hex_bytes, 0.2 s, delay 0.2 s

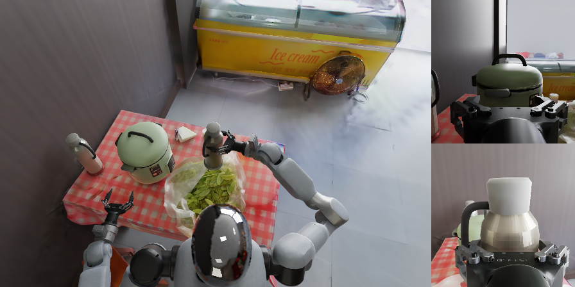R -24 996 694, -88 20 42, 43 1 90, 96. L -442 1107 483, 9 9 99, 100 0 -9, 101. Camera 1384, 0 83 56, 100 0 0

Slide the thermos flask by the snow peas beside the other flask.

8266DE86D85480D7E174D83695F837702802814000
